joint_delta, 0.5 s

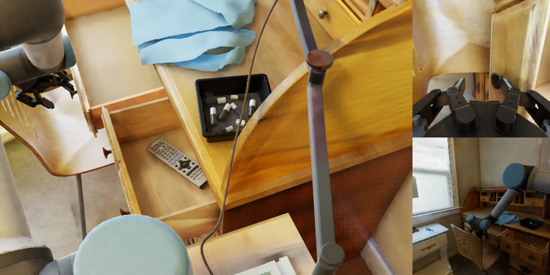R joints -177 -15 67 -140 -120 5, 738 55 -89, -1 -50 -86, -1 -86 50, 65. Camera -212 1 854, 57 -22 -79, -36 -93 0

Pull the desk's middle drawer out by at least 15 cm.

R502499498502501502499
